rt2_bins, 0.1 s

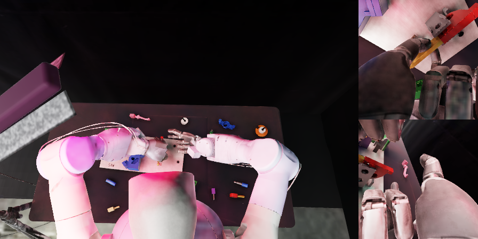R 477 -4 112, 20 98 4, 1 -5 100, 66, tips -60 -51 201, -57 -130 203, -28 -74 101, -8 -76 93, 11 -84 84. L 412 48 65, 34 -8 -94, -12 -99 4, 6, tips -42 88 189, -43 102 189, -28 79 96, -7 80 91, 12 87 82. Camera 74 -35 1201, 41 -1 -91, -3 -100 0

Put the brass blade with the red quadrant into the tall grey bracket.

0 128 128 128 128 128 128 66 128 128 128 128 128 128 128 128 128 128 128 128 128 128 128 128 128 127 128 128 128 255 128 128 128 128 128 128 128 128 128 128 128 128 128 128 128
